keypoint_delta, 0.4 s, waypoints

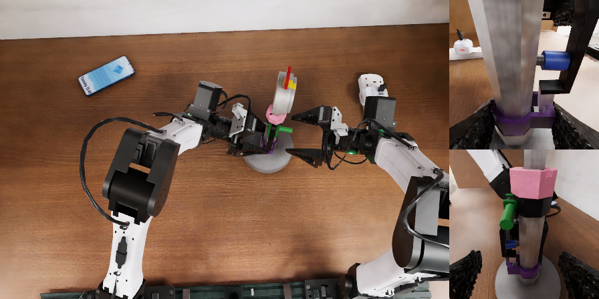R 149 749 320, -96 17 20, 21 0 98, 78. L 95 828 335, 96 19 -21, -21 -1 -98, 56. Camera 906, -1 94 35, 100 1 0

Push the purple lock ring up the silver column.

R499498498500502499504503507 L498494505496502482504498522
